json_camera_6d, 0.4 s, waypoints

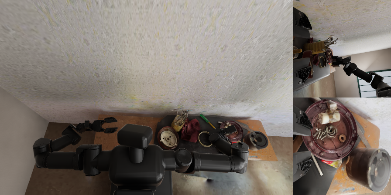R 670 323 1319, 66 24 71, 21 85 -49, 32. L -225 202 1161, 99 -7 9, 10 93 -35, 41. Camera 1398, 0 -51 -86
{"right": {"position": [0.670, 0.323, 1.319], "rotation": [0.717, -0.472, -0.513, 0.210, 0.848, -0.487], "gripper": 0.032}, "left": {"position": [-0.225, 0.202, 1.161], "rotation": [0.063, -0.355, -0.933, 0.100, 0.932, -0.348], "gripper": 0.041}}

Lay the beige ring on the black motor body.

{"right": {"position": [0.529, 0.398, 1.313], "rotation": [0.691, -0.486, -0.535, 0.208, 0.843, -0.496], "gripper": 0.033}, "left": {"position": [-0.225, 0.202, 1.161], "rotation": [0.063, -0.355, -0.933, 0.100, 0.932, -0.348], "gripper": 0.042}}
